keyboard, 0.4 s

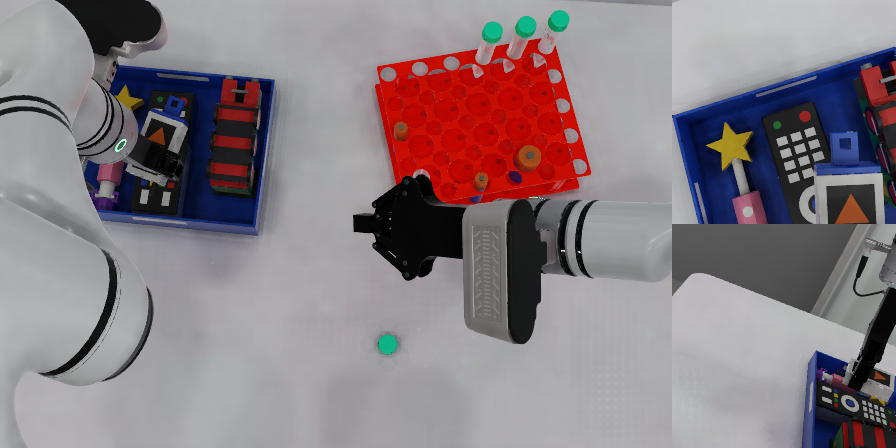R 26 750 210, -76 61 24, -1 -38 92, 0. L -191 829 297, 6 99 15, 93 0 -37, 38. Camera 932, 0 96 27, 100 0 0

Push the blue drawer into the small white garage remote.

L> f23 x38
